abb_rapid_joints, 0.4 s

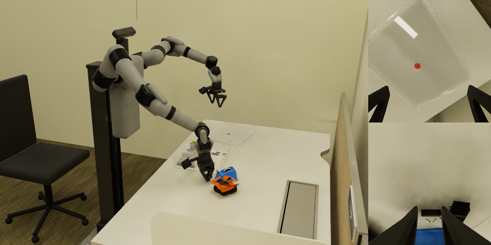R joints -53 19 -71 -49 -116 -51 6, 492 -162 15, 11 7 -99, -48 88 1, 27. L joints -18 97 -19 -110 -16 -41 -64, 362 413 196, 0 0 -100, -71 70 0, 89. Camera 943 -1638 850, -34 88 -34, 93 36 0
T_ROB_R: MoveAbsJ [-53.4,18.8,-70.8,-49.1,-115.6,-50.9,6.1], vmax, fine, tool0;
T_ROB_R: g_MoveTo 27.4;
T_ROB_L: MoveAbsJ [-18.3,97.1,-18.6,-109.6,-16.3,-41.0,-64.5], vmax, fine, tool0;
T_ROB_L: g_MoveTo 89.3;

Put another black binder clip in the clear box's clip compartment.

T_ROB_R: MoveAbsJ [-53.2,18.0,-70.5,-48.2,-116.2,-50.8,6.4], vmax, fine, tool0;
T_ROB_R: g_MoveTo 15.9;
